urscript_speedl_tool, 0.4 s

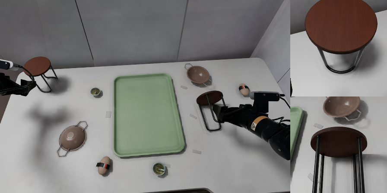R 285 571 343, -25 59 77, 96 23 13, 100. L -449 551 442, 16 65 74, 97 2 -23, 100. Camera 699, 0 83 56, 100 0 0

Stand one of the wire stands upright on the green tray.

speedl(in_tool([0.000, 0.000, 0.000, 0.00, 0.00, 0.00]), a=5) # right
rq_move(0) # right
speedl(in_tool([0.001, -0.001, -0.001, 0.00, 0.00, 0.00]), a=5) # left
rq_move(0) # left
